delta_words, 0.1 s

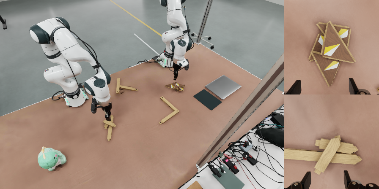R -240 988 658, 1 100 -1, -12 1 99, 59. L 309 969 1089, 1 100 0, -14 0 -99, 80. Camera 1104, 0 75 67, 100 -1 0

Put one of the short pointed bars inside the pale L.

R right 11 down 23 near 13 tipaway 1 cw 22 close 1 L right 0 open 1
